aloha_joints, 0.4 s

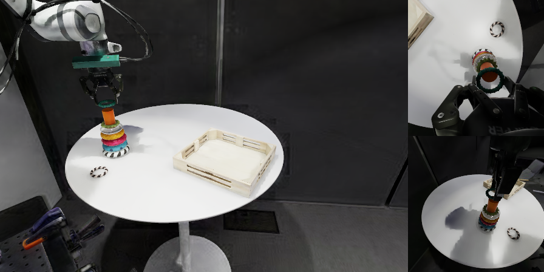R joints 12 17 26 -114 -8 129 -19, 486 352 217, 0 -1 -100, -88 48 0, 64. Camera 189 -478 520, 61 63 -48, 72 -69 0
[0.201, 0.293, 0.451, -1.981, -0.145, 2.248, -0.328, 0.73]

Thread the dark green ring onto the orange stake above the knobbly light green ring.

[0.195, 0.278, 0.455, -1.997, -0.131, 2.252, -0.337, 0.28]
